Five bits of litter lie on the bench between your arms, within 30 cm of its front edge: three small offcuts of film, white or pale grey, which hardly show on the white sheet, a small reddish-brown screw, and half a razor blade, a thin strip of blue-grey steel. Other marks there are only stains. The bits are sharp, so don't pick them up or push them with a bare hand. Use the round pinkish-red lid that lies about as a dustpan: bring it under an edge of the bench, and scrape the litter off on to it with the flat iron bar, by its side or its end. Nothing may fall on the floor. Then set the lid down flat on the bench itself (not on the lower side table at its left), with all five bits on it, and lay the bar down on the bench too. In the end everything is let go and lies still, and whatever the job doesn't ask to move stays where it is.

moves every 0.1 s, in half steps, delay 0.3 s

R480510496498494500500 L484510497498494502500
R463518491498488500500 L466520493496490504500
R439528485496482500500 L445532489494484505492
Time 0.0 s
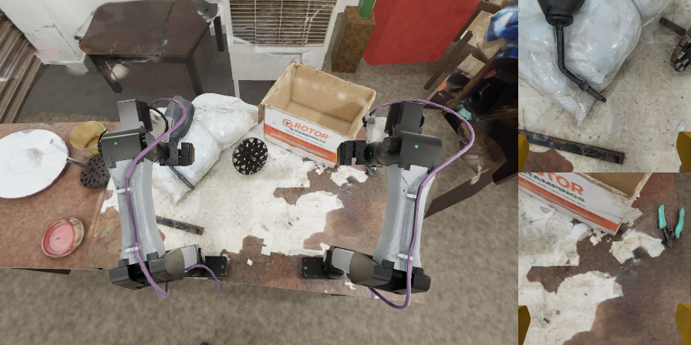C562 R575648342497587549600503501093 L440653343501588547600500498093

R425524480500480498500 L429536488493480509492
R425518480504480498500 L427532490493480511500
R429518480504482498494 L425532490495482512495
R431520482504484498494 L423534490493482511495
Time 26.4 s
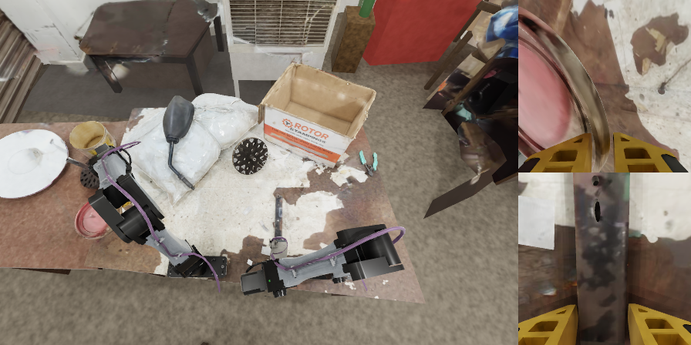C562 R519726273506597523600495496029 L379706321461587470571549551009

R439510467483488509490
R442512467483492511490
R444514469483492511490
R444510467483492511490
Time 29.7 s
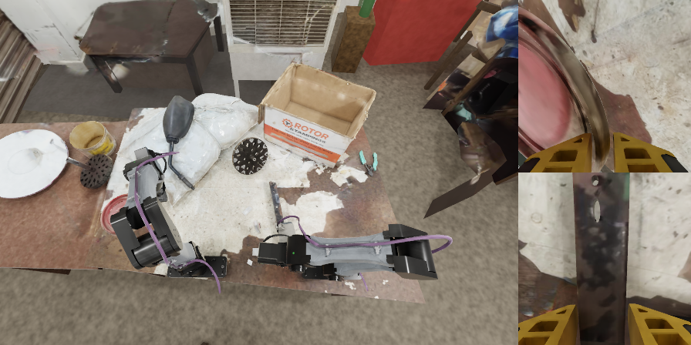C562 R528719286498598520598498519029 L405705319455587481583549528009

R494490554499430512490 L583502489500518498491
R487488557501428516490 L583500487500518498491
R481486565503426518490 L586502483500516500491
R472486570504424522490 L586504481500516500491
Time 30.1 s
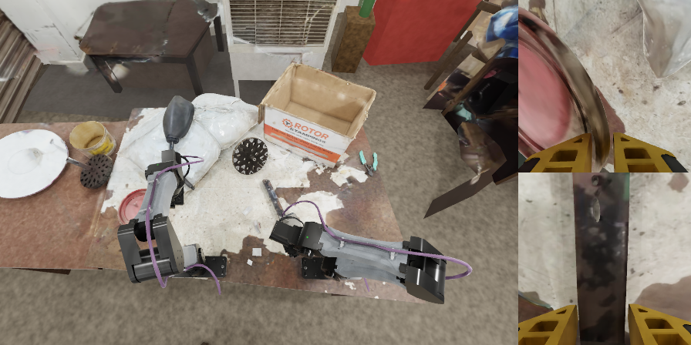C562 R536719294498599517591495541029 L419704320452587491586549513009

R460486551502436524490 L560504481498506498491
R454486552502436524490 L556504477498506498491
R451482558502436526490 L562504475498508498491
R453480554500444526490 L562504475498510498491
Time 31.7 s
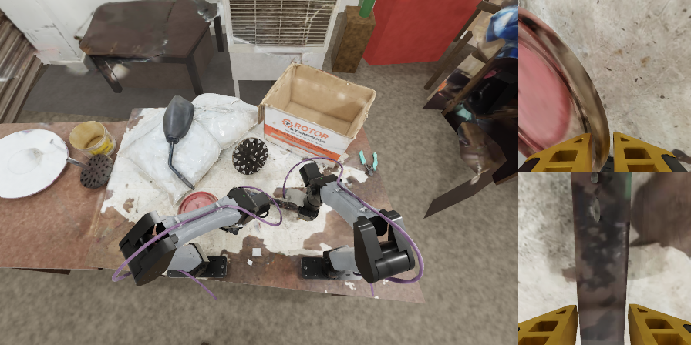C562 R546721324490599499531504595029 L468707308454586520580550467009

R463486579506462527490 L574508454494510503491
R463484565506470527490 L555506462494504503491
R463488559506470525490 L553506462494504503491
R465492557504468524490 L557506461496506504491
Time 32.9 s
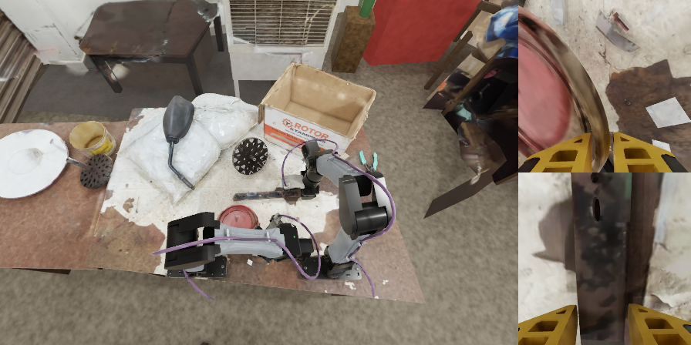C562 R546723343488599494493505600029 L499711292464587533568549445009

R476510522505496512490 L527510418495510510491
R476510520505496512490 L518508433495506510491
R478510518503498512490 L503508434497502510491
R479508516503498512490 L492506427497502512491
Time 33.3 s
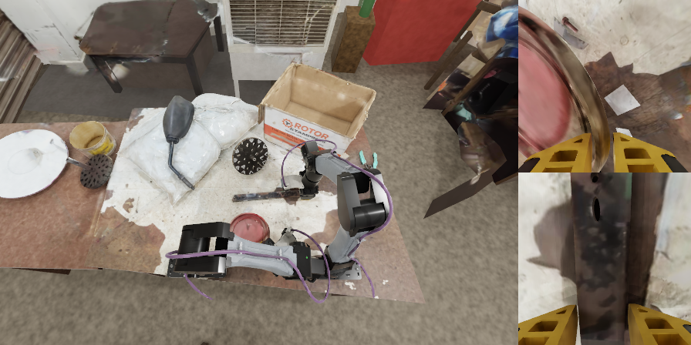C562 R545725343487599493491506599029 L506712283469588536563548438009

R479508516503498512490 L491506415499504512491
R479506516503498512490 L492506429497502512491
R479506516503498512490 L485506433499500512491
R479506516503498512490 L480506430499498512491
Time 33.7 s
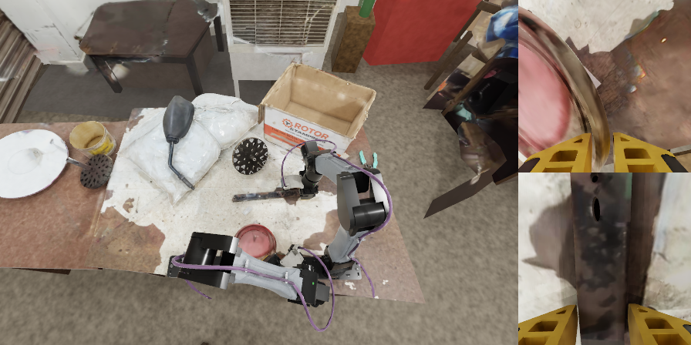C562 R545725344487599494490505599029 L510713272473588539557547433009

R479506516503498512490 L477506418501500512491
R479506516503498512490 L477506432501500514491
R483506515501500510490 L477506434501498514491
R485500513503500510490 L476504432503498514491
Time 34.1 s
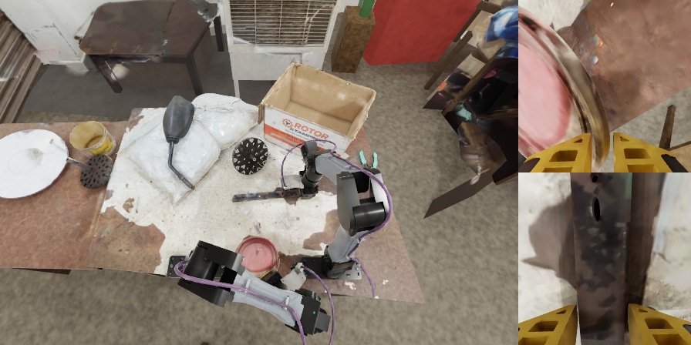C562 R545725344487599494490505599029 L510713260476588540552546429009

R487498511503500508490 L475506418503500514491
R487498511503500508490 L473504434503500514491
R487498511503500508490 L471506437503498514491
R487498511503500508490 L471504435505498514491
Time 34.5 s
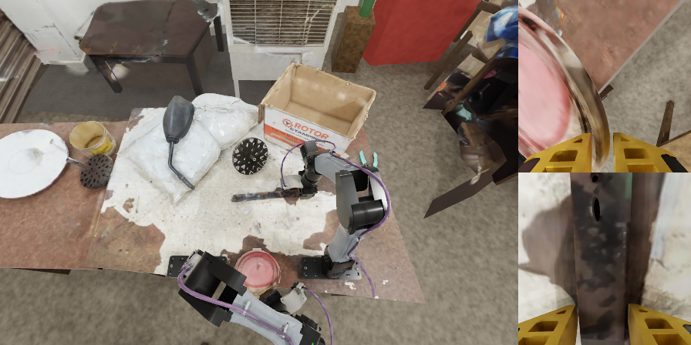C562 R545726344486599494489505599029 L509714249479589541548546425009

R487498511503500508490 L474506424505500514491
R487498511503500508490 L473506438505500514491
R487498509501500508490 L471512441507498515491
R487498509501500508490 L473518442509498517491
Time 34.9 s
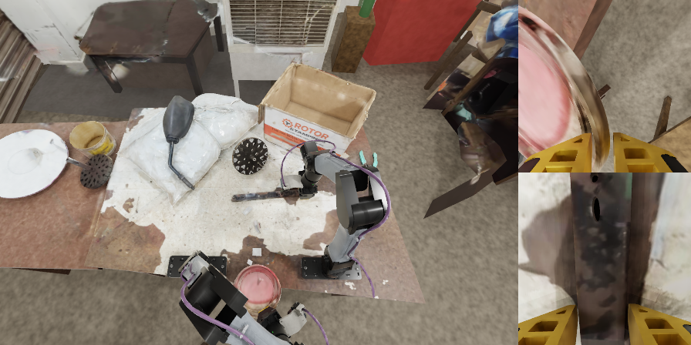C562 R545726344485599494489505599029 L509714237482589542543545422009

R488498505501500508490 L477522434509500515491
R488498503500500506490 L480548446509498515491
R488498501500502506490 L483568464509496515491
R488498501500502506490 L487560489509492515491
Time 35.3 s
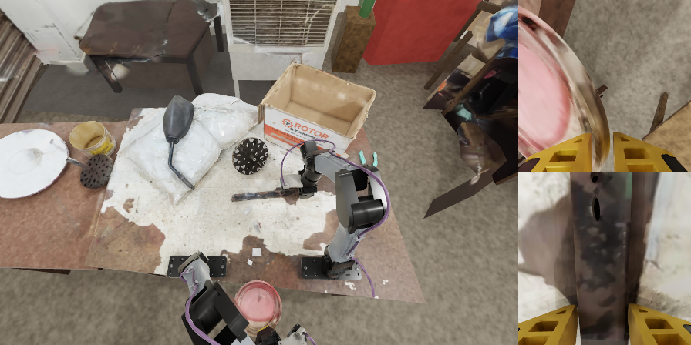C562 R544726345485599494489504599029 L508716225485589542539545419009

R490498501500502506490 L500572496505490512491
R492498501500502506490 L508580495501488508491
R492498501500502506490 L514596497500488506491
R490498501500502506490 L516606501499486508491
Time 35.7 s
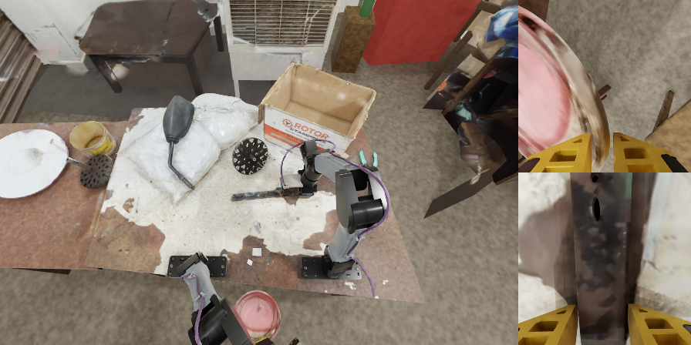C562 R544726345485599495489504599029 L506723219483587546534549420009

R490498501500502506490 L510580503499488508491
R490498501500502506490 L509568515501488508491
R490498501500502506490 L506560525501490508491
R490498501500502506490 L502552526501490510491
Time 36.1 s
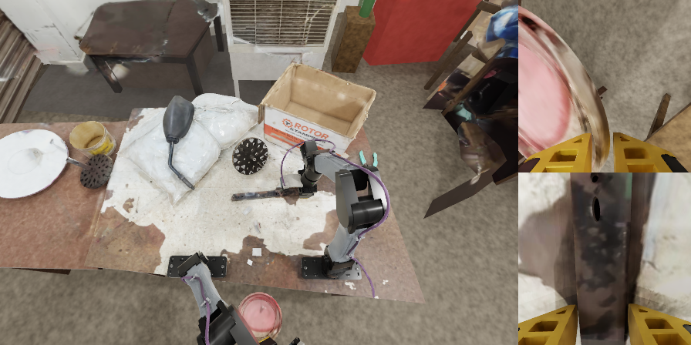C562 R544726345485599495489504599029 L509734218483588545536548420009

R492498501500502506490 L499544538505492510491
R492498501500502506490 L496532544505496512491
R492498499500502506490 L493526540505498512491
R490498499500502506490 L495520540505498510491
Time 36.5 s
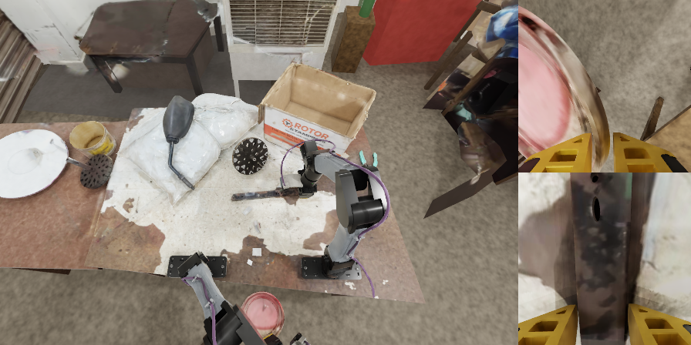C562 R544726345485599495489504599029 L512740219483589543539546420009

R490498499500502506490 L499512534503498508491
R492498499500502506490 L499508534503498506491
R492498497498502506490 L502504530502498506491
R492498497498502506490 L502500528
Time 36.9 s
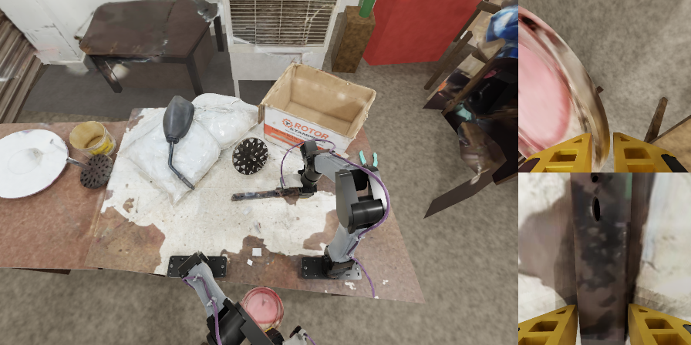C562 R544726346485599495489504599029 L512742223480588544539548421009

R490498497 L502496526
R490498499 L504492526
R490498499 L504490522
R492498499 L505492516
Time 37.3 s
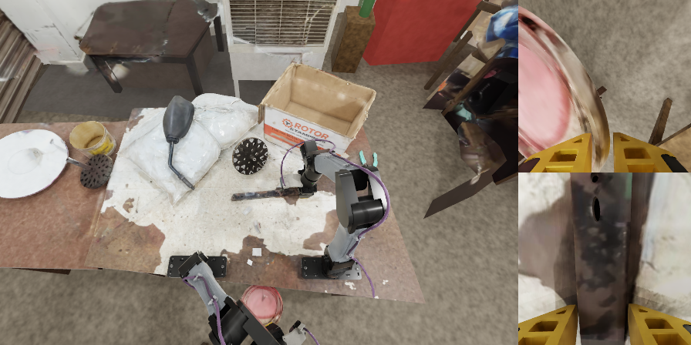C562 R544726346485599495489503599029 L511744227479587545538549422009

R492498499 L501494512
R492498499 L499494512
R492498499 L499494512
R492498499 L499494510
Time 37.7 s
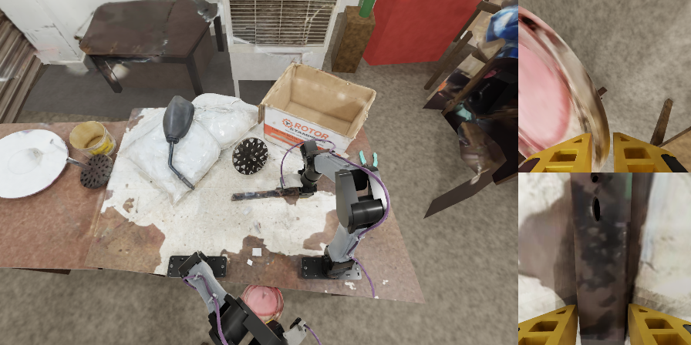C562 R544726346485599495489503599029 L512743228479587544538549422009

R492498497 L499494510
R492498497 L499494510
R492498497 L499494510
R492498497 L499492510
R492498497 L499494510
R492498497 L499494510
R494498498 L499494510
R494498498 L497494510
R496498496 L497494510
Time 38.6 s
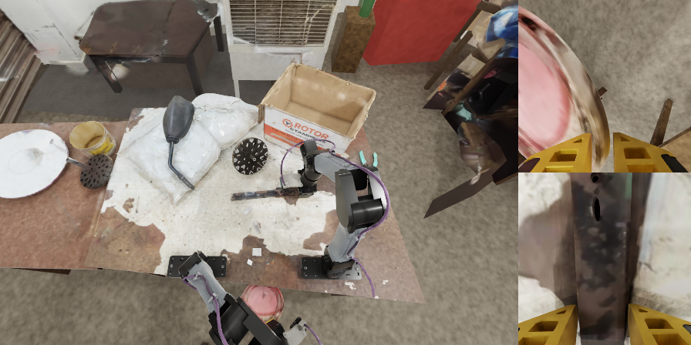C562 R544726346484599495489503599029 L512743229479587544538549422009

R496498496 L497494508
R498498496 L498496506
R498498496 L498496506
R498498496 L496496506
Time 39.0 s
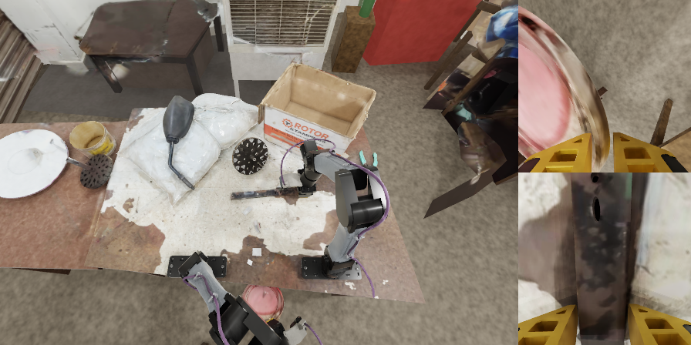C562 R543726346483598495489503599029 L512743229479587544538549422009

R498498496 L496496506
R498498496 L496496506
R498498496 L496496506
R500498496 L496496506
R500498496 L498496506
R500498496 L498496504
R500498496 L496496504
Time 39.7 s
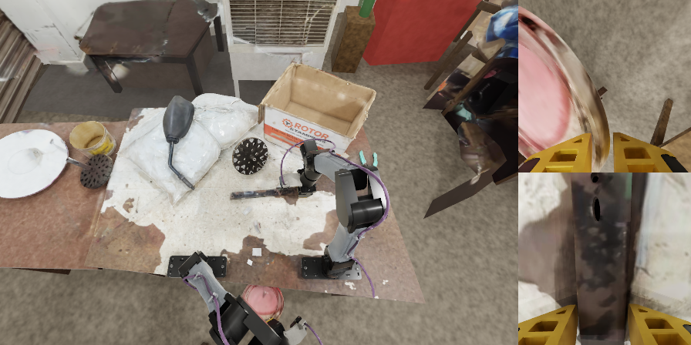C562 R543726346482598495489503599029 L512743229479587544538549422009

R500498496 L496496502
R502498496 L496496502
R503502492502500496490 L496496502
R503508486505500492490 L496496502
R506510474505500492490 L496496502
R509510463505500492490 L496496502
R515508445500500494490 L496496502
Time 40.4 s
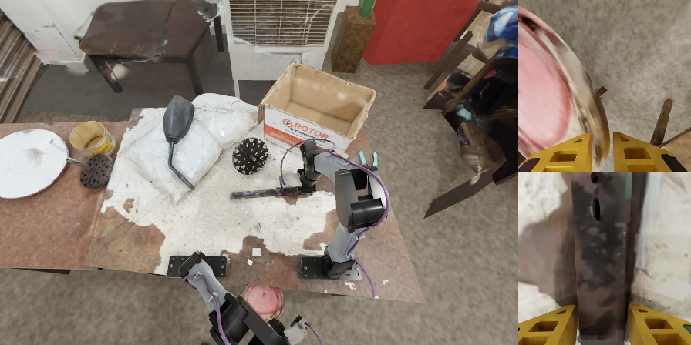C562 R543726346482598495489503599029 L513743230478587544539549422009

R518508429497500494490 L496498502
R523512414495502492490
R530512408493502489490
R532516400493502489490
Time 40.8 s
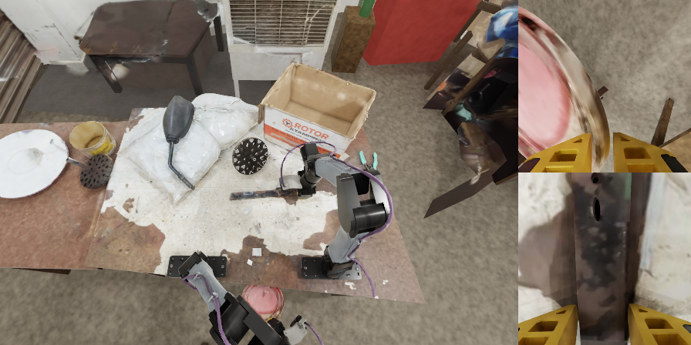C562 R543726344481598500490498600029 L512743230478587544538549422009

R534514398491502489490
R537518395489504489490
R539516395487504489490
R539512395487504489490
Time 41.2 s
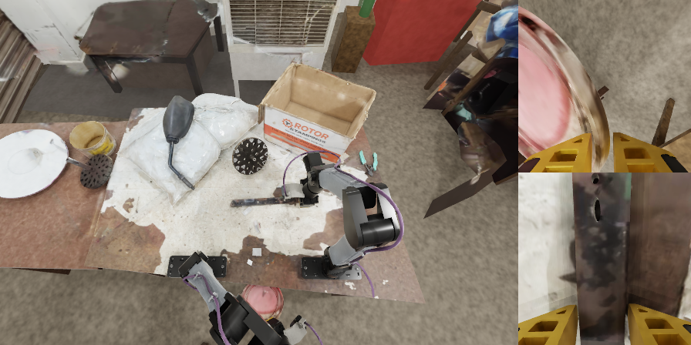C562 R544726336480598502492496600029 L512743230478587544538550422009

R539516391487504487490
R542508385487504487490
R545508371487504487490
R545504369489502487490
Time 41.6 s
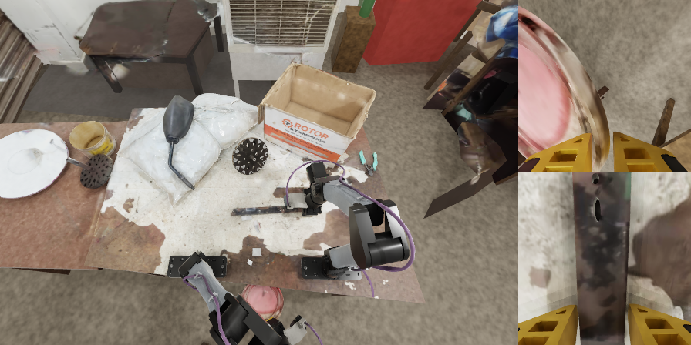C562 R545726327479598503492496600029 L512743230478587545538550422009

R546504357493502485490
R535512389487498485490
R526512430493498485490
R524514452499498486490
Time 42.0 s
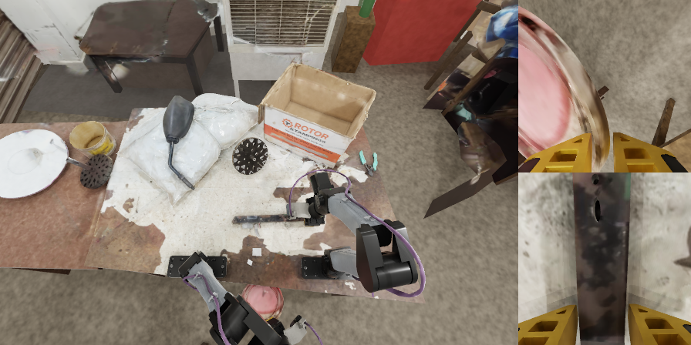C562 R547726315478598501494497600029 L512743230478587545538550422009

R524516450497498486490
R524518448495498486490
R525518444493498485490
R525520442489498485490
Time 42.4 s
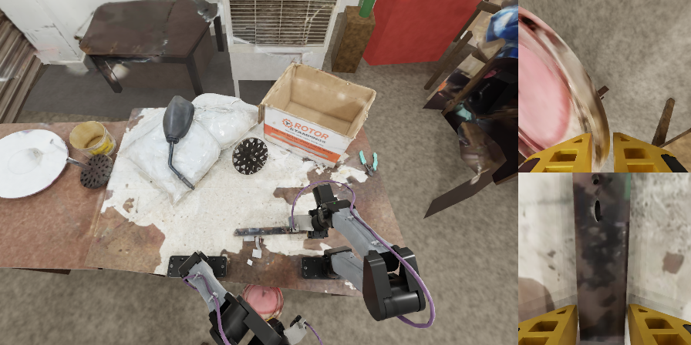C562 R549726307478598501494498600029 L512743230478587544538550422009

R527520442487500485490
R525524442487496485490
R523526438487492485490
R523526436485490485490
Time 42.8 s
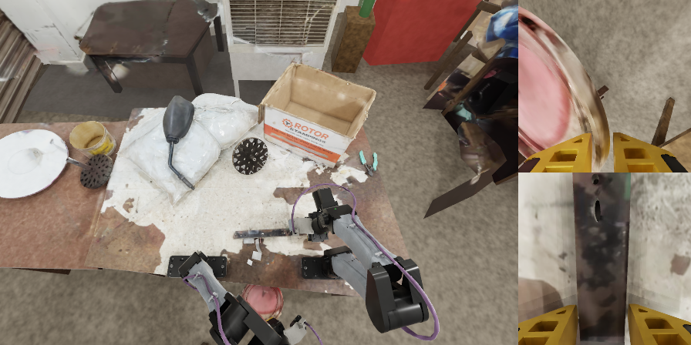C562 R548726305478597504493495600029 L512743230477587544538550422009

R523526436483492485490
R525530440481494484490
R527528442481496484490
R529524442481498484490
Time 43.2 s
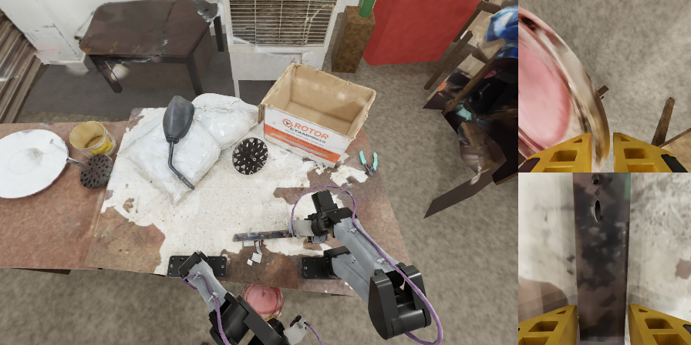C562 R548726304478597505490492599029 L512743230477587544538550422009

R500500500500500500490
R500500500
hold
hold
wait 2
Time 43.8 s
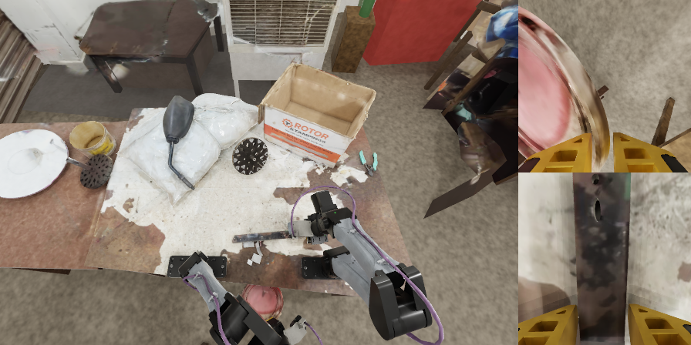C562 R547726304478597505489493599029 L512743230477587544538550422009

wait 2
R503502490496498496490
R506508480493494493490
R506512472489492489490
R511510465485490487490
R513512461485486485490
R518516457487484485490
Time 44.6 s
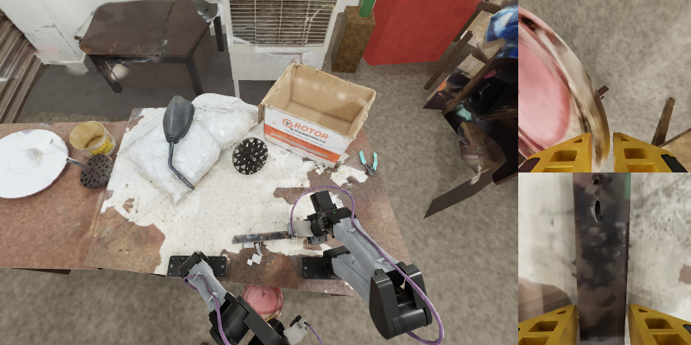C562 R547726304478597504488493599029 L512743230477587544538550422009

R512518455489476485490
R512516455491472485490
R515516459491476483490
R517518461491480483490
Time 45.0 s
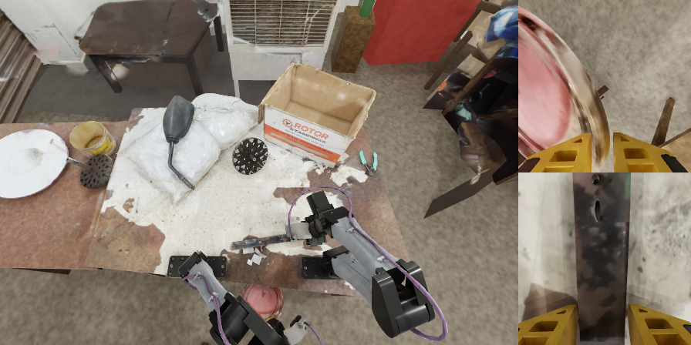C562 R545726301478598500482496598029 L512743230477587544538550422009

R515522463491480483490
R515522467493480483490
R514518471495480486490
R514516473495480486490
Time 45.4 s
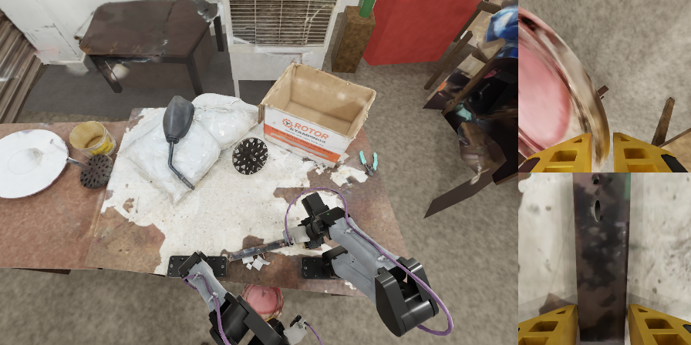C562 R543726299479598497472497596029 L512743230477587544538550422009

R516516475495482486490
R520516478497486486490
R524516482497490486490
R525516484497492486490
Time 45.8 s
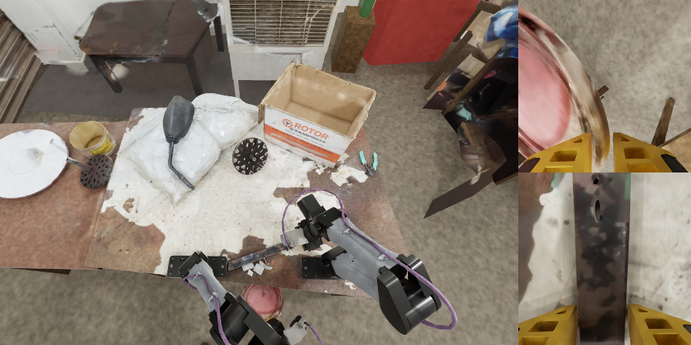C562 R541726297479598495464497593029 L512743230477587544538550422009

R525516484497494486490
R500500500500500500490
hold
hold
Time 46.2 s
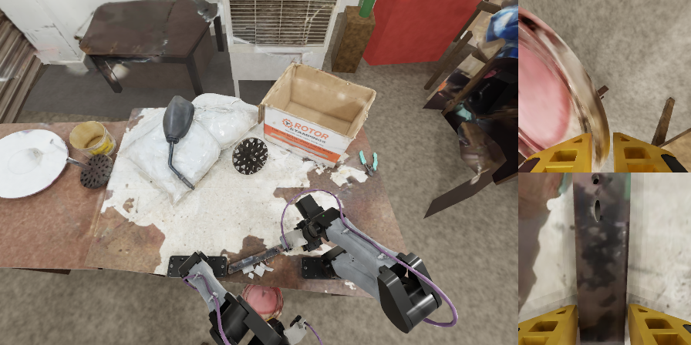C562 R540726296480598494462498592029 L512743230477587544538550422009

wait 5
R506502495500490494490
R511506489499478488490
R499506486499472488490
R489506485501470488490
R485506487503474488490
R483504491505480490490
R485504493505488490490
R483508493507490491490
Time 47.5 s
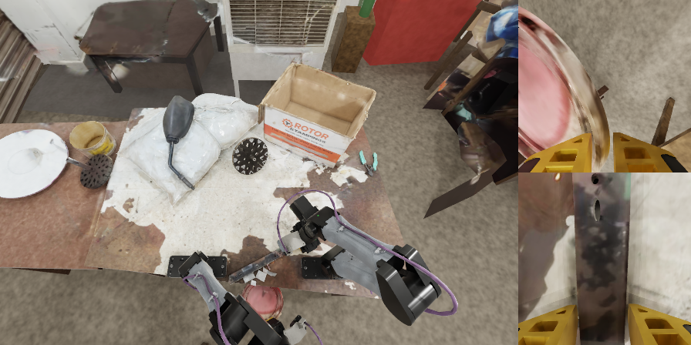C562 R538726294482598489451500587029 L512743230477587544538550422009

R475512488507490491490
R467510483507488493490
R486502501508500495490
R494506502508502495490
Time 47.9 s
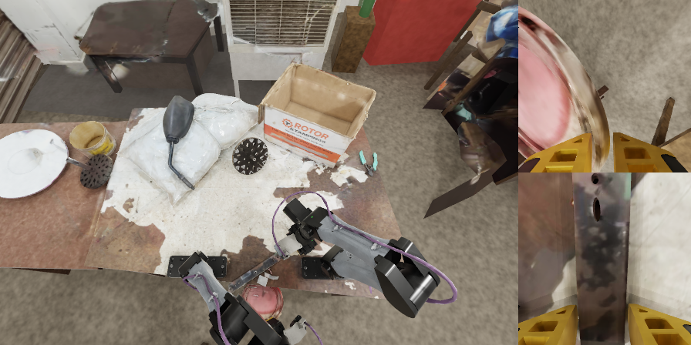C562 R534726291484598487443502582029 L512743230477587544538550422009

R496508498508500495490
R494512496508500495490
R498510500508500495490
R500514500508502495490
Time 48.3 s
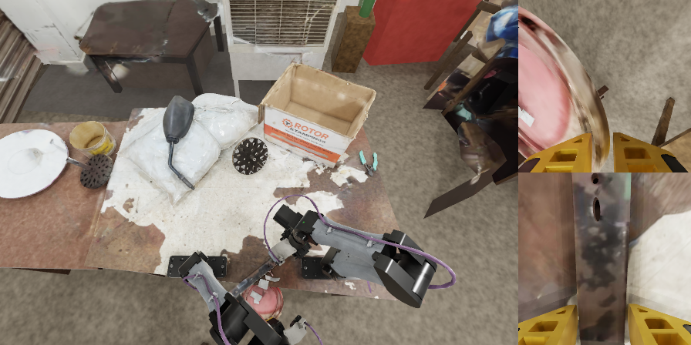C562 R530726288486598486439503579029 L512743230477587544538550422009

R500514498508500495490
R500512494508500495490
R502512494507500493490
R506512500507502493490
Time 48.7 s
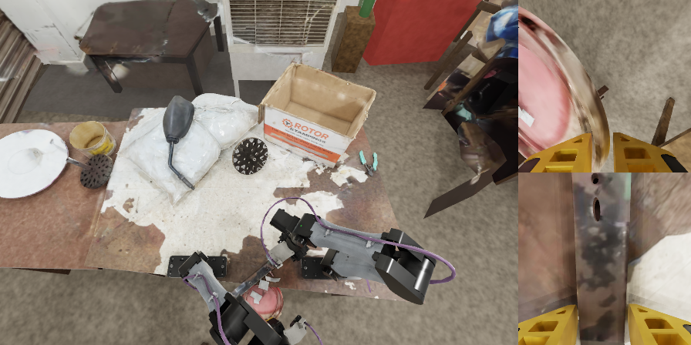C562 R528726287486598486438503578029 L512743230477587544538550422009

R510512505508502495490
R511512507508502495490
R511510507508502495490
R500500500500500500490
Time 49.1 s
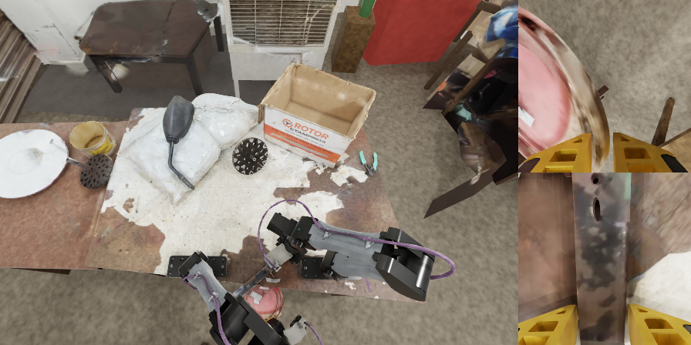C562 R527726285486598486437502577029 L512743230477587544538550422009

hold
hold
hold
hold
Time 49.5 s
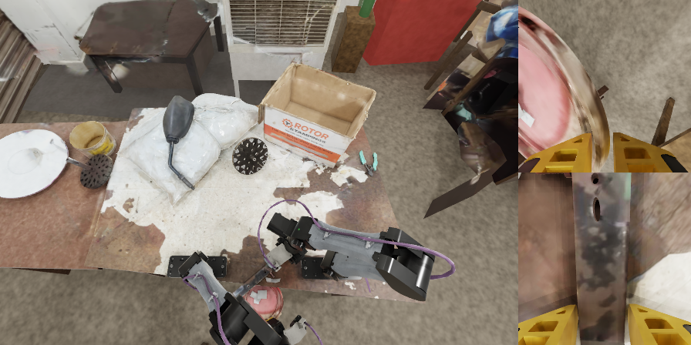C562 R527726285486598486437503578029 L512743230477587544538550422009

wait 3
L516502497
L532504497
L545504496
L542512499
L527520510509504507491
L513522515511504509491
L511522515511504509491
L513520515509504507491
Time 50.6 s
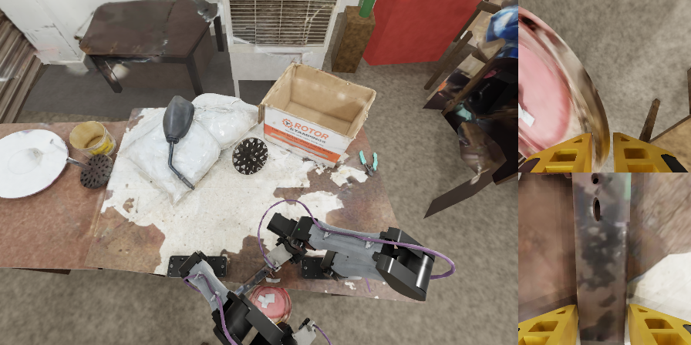C562 R527726285486598485437503578029 L520740227480590540541544420009

L517518513510504505491
L515518515510504505491
L515518513510504505491
L511518515512504505491
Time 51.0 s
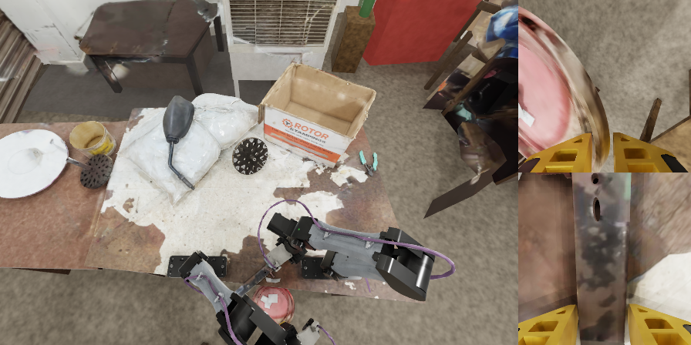C562 R527726285486598485437503578029 L522740227479589540540545421009

L507520517512504505491
L501520518512504505491
L498520520512504505491
L499520518512504505491
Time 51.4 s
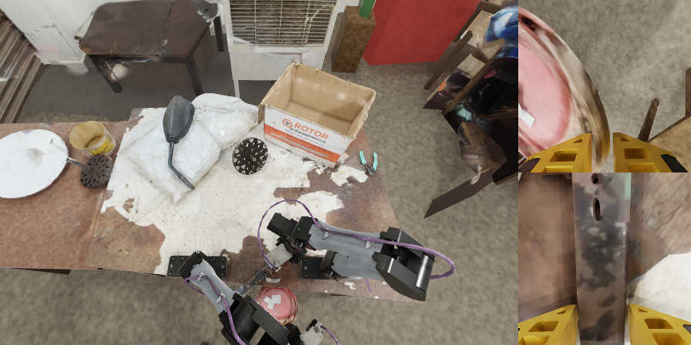C562 R527726285486598485437503578029 L524740226479589540541545420009

L499520518512504505491
L499520518512504505491
L498520520512504505491
L499520518512504505491
L499518516510502505491
L501516512506502502491
L503514510506502502491
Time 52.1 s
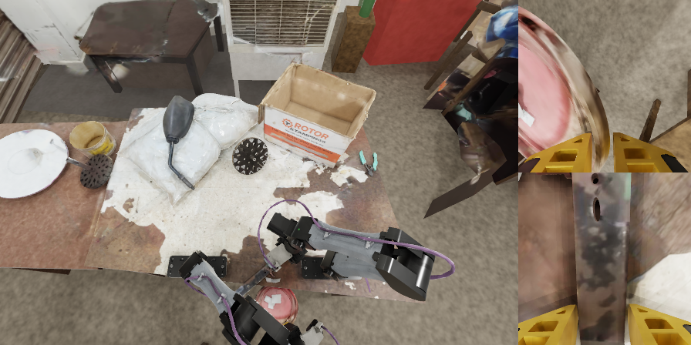C562 R527726285486598485437503578029 L524741227478589541540546421009

L501514510506502502491
L501514508506502502491
L501514508506502502491
L501514508506502502491
L501514510506502502491
L501514510506502502491
L499512508
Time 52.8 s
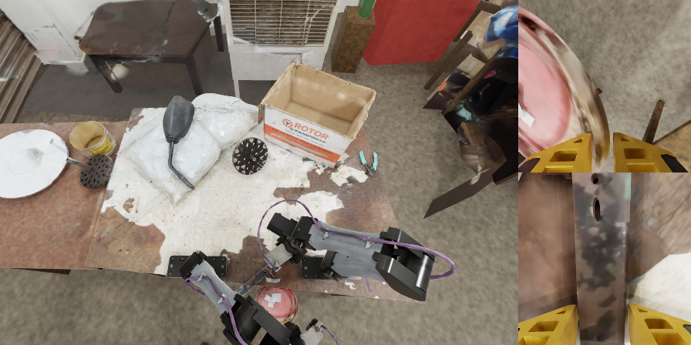C562 R526726285486598485437503578029 L524741227478588542539547421009

L502512506
L502510504
L500510504
L502510504
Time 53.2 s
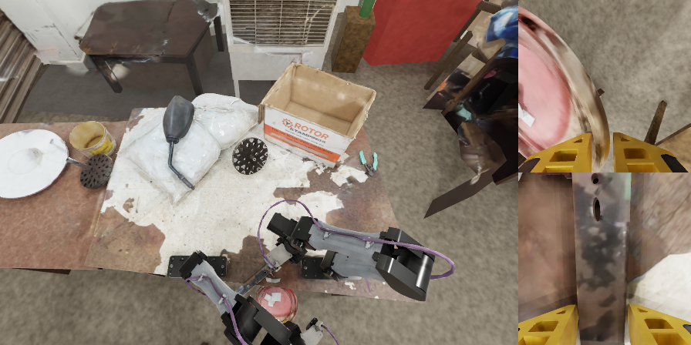C562 R526726285486598485437503578029 L524741228478587543538549422009

L500510504
L500510504
L502510504
R499502490502502500490 L500510504
R498506480504502498490 L500510504
R496510472504504498490 L500510504
R500514470504506498490 L500510504
R504508472504510498490 L500510504
R508506473504510496490 L500510504
R512502471502510496490 L500510504
